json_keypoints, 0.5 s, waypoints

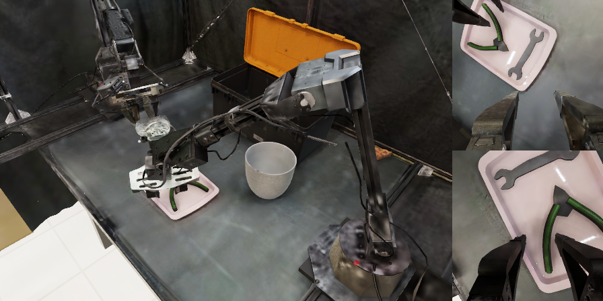R -158 -28 29, 20 40 -90, 87 -49 -3, 35. L -89 141 107, -15 -42 -90, -46 83 -31, 46. Camera -435 -523 610, 54 55 -63, 72 -70 0
{"right": {"points": [-181.1, -76.0, 136.9, -181.6, -14.8, 30.1, -133.7, -41.7, 28.6]}, "left": {"points": [-70.9, 191.4, 214.5, -104.1, 168.9, 96.7, -74.0, 114.0, 117.1]}}

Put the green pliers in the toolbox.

{"right": {"points": [-175.0, -76.1, 125.9, -158.3, -26.7, 17.3, -141.0, -36.7, 17.3]}, "left": {"points": [-71.0, 191.3, 214.5, -104.0, 168.6, 96.8, -74.1, 114.2, 117.0]}}
